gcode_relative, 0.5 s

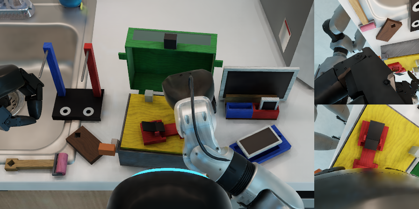R 344 -22 85, -5 13 -99, 89 45 1, 61, tips -44 45 122, -44 115 117, -61 44 48. L 295 231 150, -26 -59 -76, 91 -40 -1, 0, tips 35 86 117, 35 91 113, 60 45 48. Camera -114 -2 757, 59 3 -81, 4 -100 -2

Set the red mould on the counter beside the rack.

T1 G91 G1 X-0.5 Y0.8 Z-8.4 A0.0 B0.0 C0.0 S67.6
